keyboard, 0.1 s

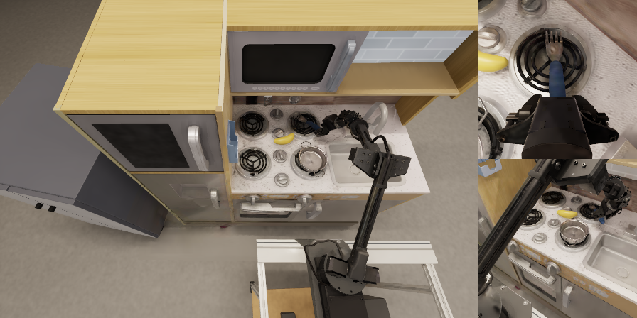R 306 734 482, -33 88 35, 71 -1 70, 39. Camera 767, 0 90 44, 100 0 0

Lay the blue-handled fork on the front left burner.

> r1 x39
